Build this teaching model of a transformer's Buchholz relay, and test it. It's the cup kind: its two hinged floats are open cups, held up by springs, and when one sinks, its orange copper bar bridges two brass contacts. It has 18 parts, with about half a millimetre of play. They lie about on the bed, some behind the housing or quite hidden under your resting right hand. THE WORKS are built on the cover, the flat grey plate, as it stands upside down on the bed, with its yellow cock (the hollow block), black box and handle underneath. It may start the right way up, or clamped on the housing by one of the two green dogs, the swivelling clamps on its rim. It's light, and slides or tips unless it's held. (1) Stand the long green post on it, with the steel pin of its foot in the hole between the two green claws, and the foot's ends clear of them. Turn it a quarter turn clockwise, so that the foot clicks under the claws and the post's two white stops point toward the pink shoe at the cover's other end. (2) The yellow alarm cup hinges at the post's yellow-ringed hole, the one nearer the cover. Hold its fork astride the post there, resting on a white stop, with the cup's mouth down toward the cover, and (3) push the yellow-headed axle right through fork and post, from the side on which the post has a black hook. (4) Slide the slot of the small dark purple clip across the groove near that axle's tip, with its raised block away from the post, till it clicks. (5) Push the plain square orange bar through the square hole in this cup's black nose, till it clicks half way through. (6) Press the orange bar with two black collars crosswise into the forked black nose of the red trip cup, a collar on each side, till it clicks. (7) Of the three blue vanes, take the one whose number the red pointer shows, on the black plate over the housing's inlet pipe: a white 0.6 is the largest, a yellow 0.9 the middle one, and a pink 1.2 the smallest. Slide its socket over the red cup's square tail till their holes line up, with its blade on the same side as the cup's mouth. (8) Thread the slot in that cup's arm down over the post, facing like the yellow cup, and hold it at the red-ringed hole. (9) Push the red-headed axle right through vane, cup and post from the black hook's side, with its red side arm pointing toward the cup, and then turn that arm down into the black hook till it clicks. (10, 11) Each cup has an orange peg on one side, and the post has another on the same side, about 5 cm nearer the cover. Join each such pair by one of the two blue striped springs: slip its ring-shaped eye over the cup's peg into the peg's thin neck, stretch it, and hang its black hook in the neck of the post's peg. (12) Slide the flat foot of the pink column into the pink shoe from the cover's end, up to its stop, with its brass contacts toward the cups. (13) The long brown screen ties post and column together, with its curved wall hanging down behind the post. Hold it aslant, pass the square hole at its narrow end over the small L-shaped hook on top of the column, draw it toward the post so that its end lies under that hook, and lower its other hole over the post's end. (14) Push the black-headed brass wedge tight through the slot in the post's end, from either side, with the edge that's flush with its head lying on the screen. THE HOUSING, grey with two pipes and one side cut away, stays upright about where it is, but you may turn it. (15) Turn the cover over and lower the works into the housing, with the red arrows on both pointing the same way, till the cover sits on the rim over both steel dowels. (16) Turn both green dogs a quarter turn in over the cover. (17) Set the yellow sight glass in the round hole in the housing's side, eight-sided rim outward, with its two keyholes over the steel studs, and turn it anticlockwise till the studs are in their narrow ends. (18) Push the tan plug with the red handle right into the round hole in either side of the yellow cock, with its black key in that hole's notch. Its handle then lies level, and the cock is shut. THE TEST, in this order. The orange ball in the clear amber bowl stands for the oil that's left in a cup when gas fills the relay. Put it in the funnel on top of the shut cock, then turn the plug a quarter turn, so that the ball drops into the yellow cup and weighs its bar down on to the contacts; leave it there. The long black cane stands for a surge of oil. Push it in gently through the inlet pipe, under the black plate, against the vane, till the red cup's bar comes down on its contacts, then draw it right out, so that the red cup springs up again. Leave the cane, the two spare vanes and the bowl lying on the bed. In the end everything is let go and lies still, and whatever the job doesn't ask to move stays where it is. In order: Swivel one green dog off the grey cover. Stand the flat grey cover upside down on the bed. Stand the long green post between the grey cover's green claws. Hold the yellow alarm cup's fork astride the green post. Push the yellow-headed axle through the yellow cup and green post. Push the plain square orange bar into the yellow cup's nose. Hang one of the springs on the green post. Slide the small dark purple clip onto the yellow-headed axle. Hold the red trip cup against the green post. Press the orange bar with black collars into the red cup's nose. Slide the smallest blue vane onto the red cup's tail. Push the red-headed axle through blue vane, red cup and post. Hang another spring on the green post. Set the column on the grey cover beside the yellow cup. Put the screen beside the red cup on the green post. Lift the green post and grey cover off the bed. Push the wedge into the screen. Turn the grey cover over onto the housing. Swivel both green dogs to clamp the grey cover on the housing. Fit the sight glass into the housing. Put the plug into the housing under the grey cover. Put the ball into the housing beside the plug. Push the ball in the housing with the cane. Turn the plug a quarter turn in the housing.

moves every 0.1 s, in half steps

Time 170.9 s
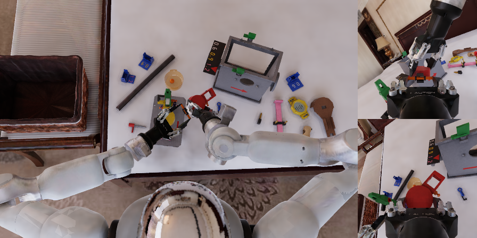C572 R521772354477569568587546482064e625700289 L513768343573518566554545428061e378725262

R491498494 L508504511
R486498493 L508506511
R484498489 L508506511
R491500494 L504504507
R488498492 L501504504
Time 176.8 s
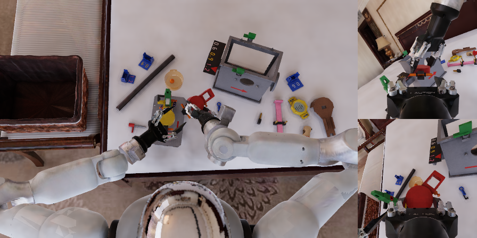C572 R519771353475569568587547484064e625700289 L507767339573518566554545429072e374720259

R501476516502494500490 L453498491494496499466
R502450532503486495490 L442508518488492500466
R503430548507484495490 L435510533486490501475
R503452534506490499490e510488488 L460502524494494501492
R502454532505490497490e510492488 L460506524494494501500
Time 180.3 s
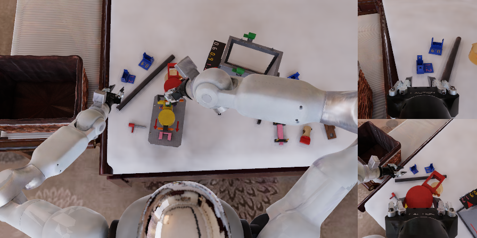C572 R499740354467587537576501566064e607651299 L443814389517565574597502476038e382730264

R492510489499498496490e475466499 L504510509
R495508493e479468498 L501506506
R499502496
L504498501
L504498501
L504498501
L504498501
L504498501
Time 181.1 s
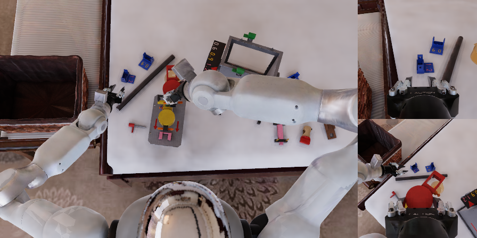C572 R498741353468587536575500566064e605647299 L443815390516565574597502477038e383732265

hold
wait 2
L506504521498498498500
L512510538
L509508533
L503512526
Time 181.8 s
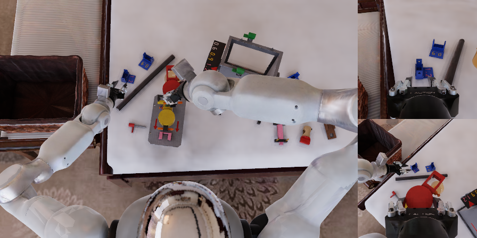C572 R498741353468587536575500566064e604647299 L445816396517565574597501477038e386734269

L502516522
L507514523
L500510512
L500510508
L500512508
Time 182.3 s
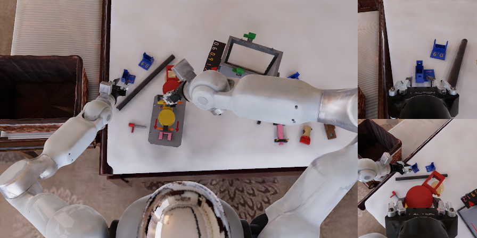C572 R498741353468587536575500566064e604647299 L446819400517565574597501477038e390736272

L502512512
L500510510
L500510510
L500510510
L499508506500500500462
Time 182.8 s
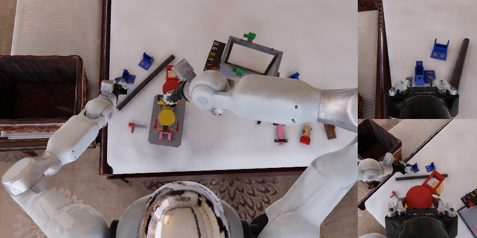C572 R498741353468587536575500566064e604647299 L447821402517565574597501477033e392737274

L498504502500500500462
L498502500500500500473
L498502500500500500478
L498502500500500500478
L498502500498500500478
hold
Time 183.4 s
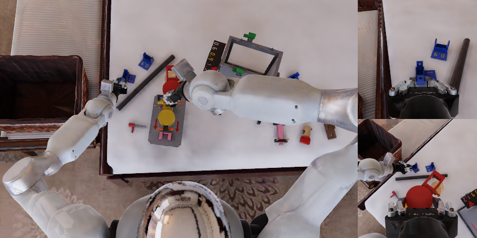C572 R498741353468587536575500566064e604647299 L447821403517565574597501477023e392737274

hold
hold
hold
L500470498
L502440498502500502490
L511422502512506508490
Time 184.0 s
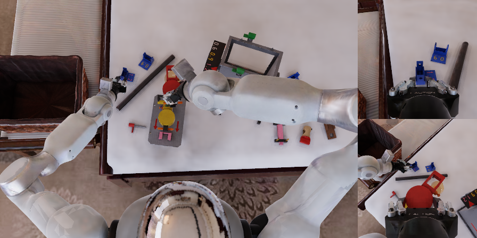C572 R498741353468587536575500566064e604647299 L447814402516565574597503477023e390735274

L524428495516512511490
L535440489522518516490
L538442488526520519490
L540448484526522519490
L540448484524520520490
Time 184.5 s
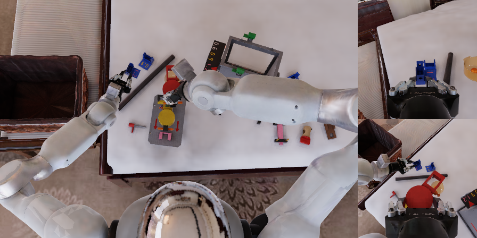C572 R498741353468587536575500566064e604647299 L455800400519551584590524465023e385731271

L536448485524520520490e491498485
L542444488526522519490e491498485
L536450485526520519490
L538450484526520519490
L538448484524520520490
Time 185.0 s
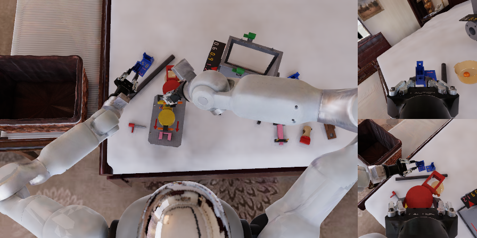C572 R498741353468587536575500566064e604647299 L463788397526536589578547458023e383729269

L538446486526520519490
L538444486526520519490
L536448487524520520490
L537444489526520519490
L536444487526520519490
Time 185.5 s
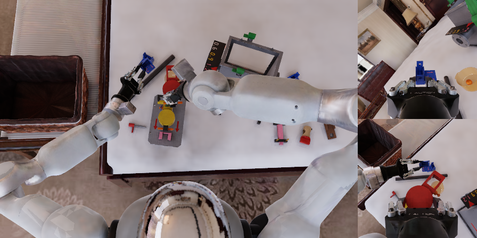C572 R498741353468587536575500566064e604647299 L473774393539520590557572460023e381725270

L536446487526520519490
L536444487526520519490e495494497
L536446487526520519490e496494499
L536446487526520519490
L536448487526520519490
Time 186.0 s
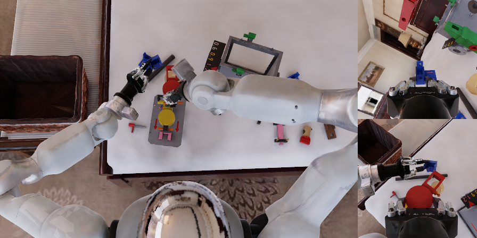C572 R498741353468587536575500566064e604647299 L482761390552507585535589471023e380722270

L536444487526520519490
L536446487526520519490
L537444489526520519490
L537446489525520522490
L534444487527520521490
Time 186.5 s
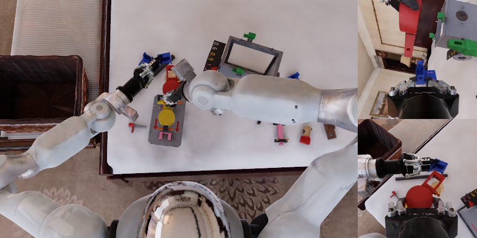C572 R498741353468587536575500566064e604647299 L491749387566500575514598488023e379718273

L534442487526520519490e499490506
L536446487526520519490e502492508
L520462496516510509490
L506484501
hold
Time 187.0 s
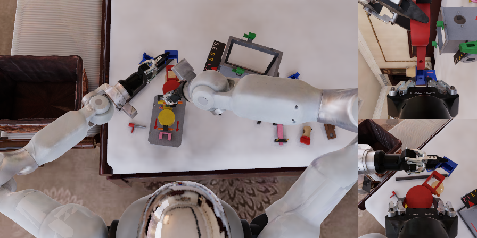C572 R498741353468587536575500566064e604647299 L496740385574497567503600501023e379716274

hold
L501498494
L500498488500500502490
L500500488
L499504486
L501504484
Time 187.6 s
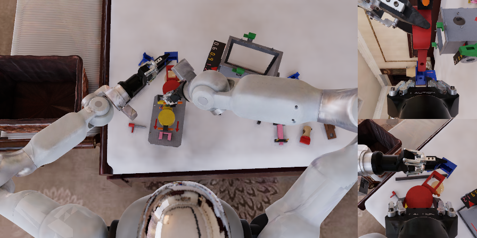C572 R498741353468587536575500566064e604647299 L497740383574497568502600501023e378716273

L500504488
L501502494
L499502496
hold
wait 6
L500502500500498502490
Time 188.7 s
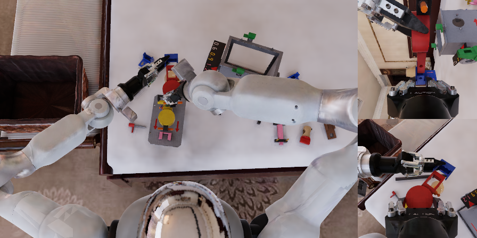C572 R498741353468587536575500566064e604647299 L496740382573497568502600502023e378715272

L498504498
L500504492
L500502490
L502500487
L501500485
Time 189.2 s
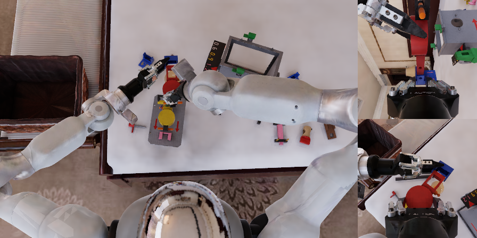C572 R498741353468587536575500566064e604647299 L496741380573498568501600502023e377715271

L500502482
L500502482
L500502482
L501500484
L501500484
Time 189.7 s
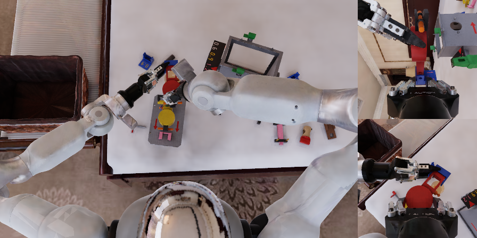C572 R498741353468587536575500566064e604647299 L496741376573498568501600502023e376714269

L501500485
L502500487
L500502488
L500502488
L500502488
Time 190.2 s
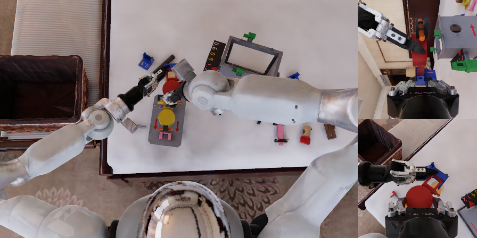C572 R498741353468587536575500566064e604647299 L497741373573498568502600502023e375713268

L500502492
L501502496
R501498504
R501498504
R501498504
R501498504
R501498504
R501498504
R501498504
R501498504
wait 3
L500500498500500500514
L500500498500500500509
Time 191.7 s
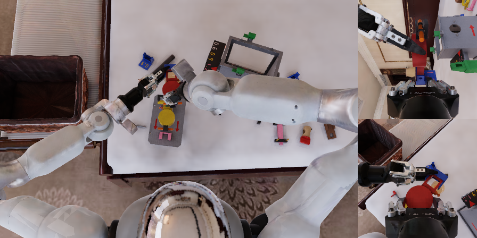C572 R498741354468587536575500566064e604647300 L497741372573498568501600502027e375713267

L500500500500500500507
R496504491 L497498505
R498504490 L497498505
R498502492 L497498505
R498502492 L497498505
R498502492 L497498505
R499502494 L497498505
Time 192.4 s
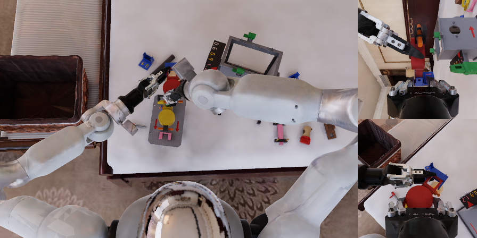C572 R498741354468587537575500566064e604647299 L497741371573498568501600502031e374713267

R499502494 L497498505
R499502496 L497500505
R499502496 L499500504
R499502496
R499502496
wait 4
L485500487
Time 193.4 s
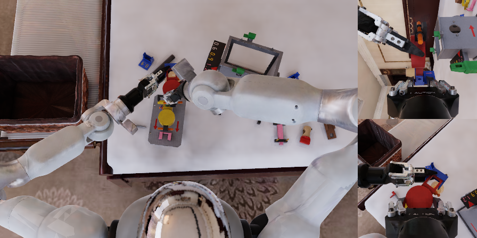C572 R498741353468587537575500566064e604646299 L496741372573498568501600502031e374713266

L470500473
L462502463
Re484464489 L464504460
R489524488500506502490e469464500 L465532468482500503500
R484542479502512500490 L465558476466500505500
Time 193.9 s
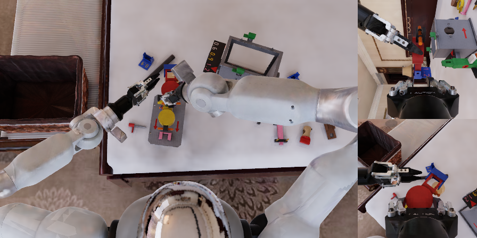C572 R497742353467587537576501564064e602643299 L488743365572501569501600497031e370707259

R489540474500508498490 L479540486476500503500
R485542474500508498490 L477538488478500504500
R481548475500514500490 L472554483471500506500
R484542473498508500490 L475538489478498504500
R493520485 L475538489478498504500
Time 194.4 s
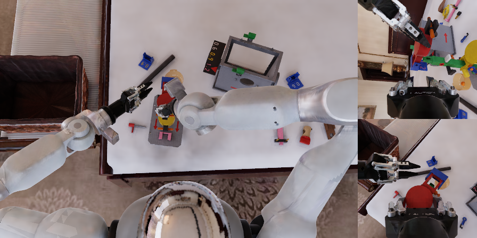C572 R493753346471587540582502557064e594645305 L481755362571522567497596471031e368702255

L471552485469500506500
Re505512505 L476538491478500504500
Re505514505 L474536493478498504500
L469554486469498506500
L472536493478498504500
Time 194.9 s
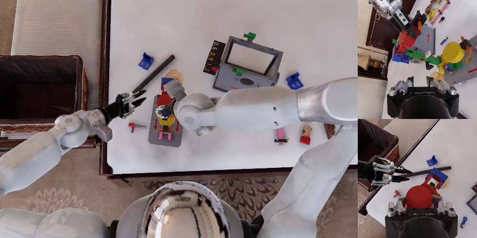C572 R493754346471587539582502557064e595647306 L474767358569541560493586449031e367700253

R501498504 L472536493478500504500e501506494
R501498504 L469552486471500506500e502510498
L474540493480498504500
L476540491478498502500
L471554485468498504500
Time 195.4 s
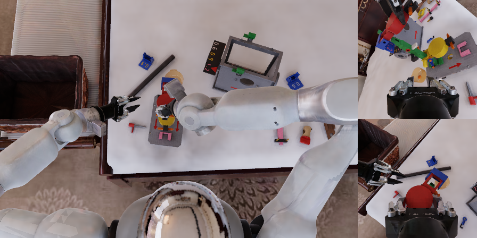C572 R493753346471587540582502557064e595647306 L467778355567556549491571430031e367701254

Re507512503 L475538495478498504500
Re507514503 L475538495478498504500
L469554486469498506500
L475540495478498504500
L475538497478498504500
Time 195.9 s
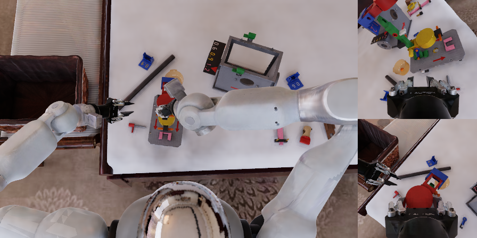C572 R493753346471587540582501557064e596649306 L461788352563568536489554416031e369703257

L469554486469498506500
L475540495478498504500
L473540497478498504500
L467554488468498504500
L475540495478498504500
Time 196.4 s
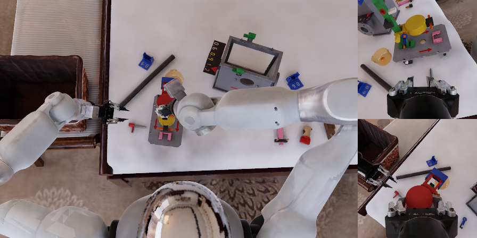C572 R493753346471587540582501557064e596649306 L454799349560578519489531406031e371708263

L475538497480498504500e514526518
Re505512503 L476540491476498505500e517530523
Re507514503 L474544493476496505500
L483526497486498503500
L485520499490500502500
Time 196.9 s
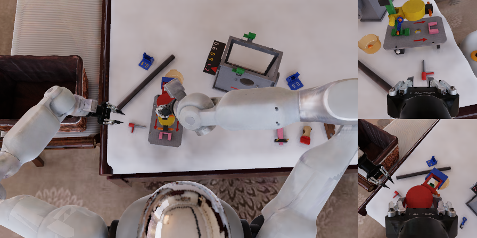C572 R493753346471587540582501557064e597650307 L449807348557582506489515402031e375713268

L487520496488500502500
L489522496488498502500
L489518498490498502500
L491516496492500502500
L491514498494500501500
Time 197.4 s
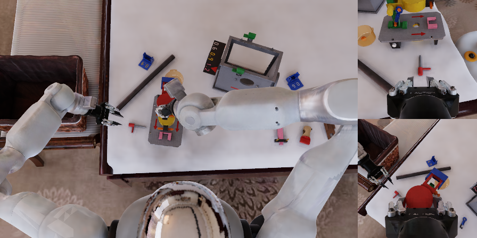C572 R493753346471587540582501557064e597650307 L446811347556583499489506401031e377715272

L493514497492500502500
L491514496492500502500
L494510499
Re505510503 L496504499
Re505510503
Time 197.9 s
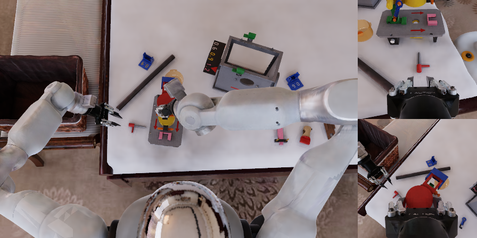C572 R493753347471587540582501557064e597651307 L445813347555583496490502401031e378716274

hold
hold
hold
R500504500 L520514496
R500510500 L536524497
R500508498 L531522494
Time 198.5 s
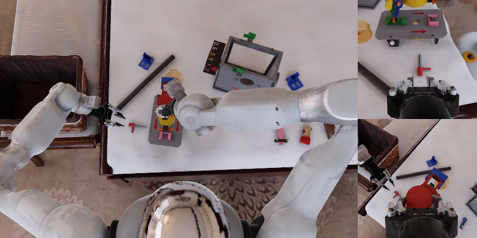C572 R493754347471587540582501557064e597652307 L449816346556583496489502401031e379717275

R500510498 L523520493498500498500
R500512498500500498490 L520524496
R500512498 L519522494
R500510498 L513520495
R500510500 L508520498
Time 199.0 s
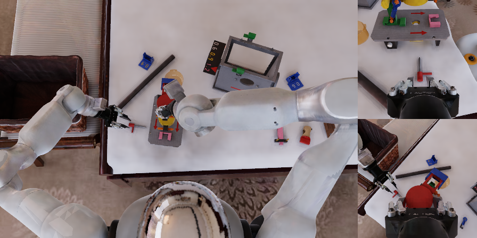C572 R493756347471587540582501557064e596653308 L454820346556582496489502401031e381720276

R500512498 L509520496
R500508498 L504514497
R500510498 L504512497
R500514498e499516506 L505514497
R500518498500498498490e500518508 L505512495500500500469
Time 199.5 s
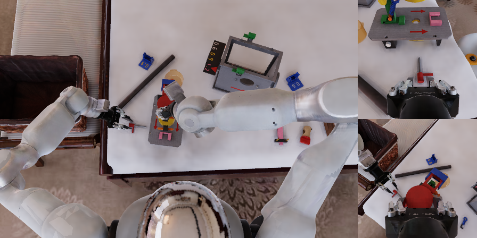C572 R493758346472587540582500557064e596655309 L455822346556582496490502401026e382721277

R497516496 L502508498500500500469
R500508498 L498504498500500500479
L498504498500500500485
L498504498500500500485
L498504498500500500485
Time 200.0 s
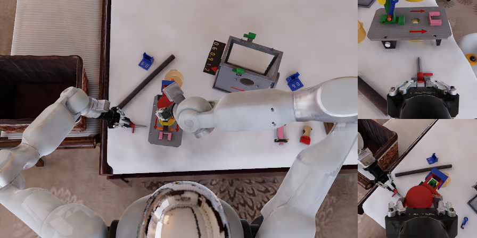C572 R493760346472587540582500558064e596656310 L456822346557582496489502401015e382721276

L498504498
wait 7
R498506500 L498474498
R498512500 L498444500
R500516500500502500490 L506420511
R500516502 L516412517
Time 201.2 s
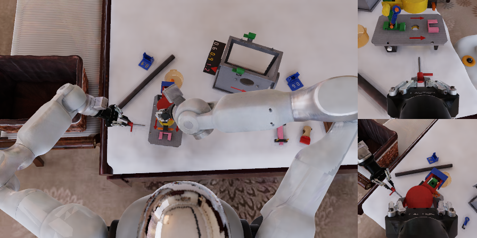C572 R492762346472587540582500557064e595657310 L455814345556583495490501401015e380718275

R502512502 L515432513502502498490
R502510502 L516432517503502495490
R500510502 L516426519503502495490
R500512502 L517422523503502495490
R500512502 L521422524503500493490e499492504
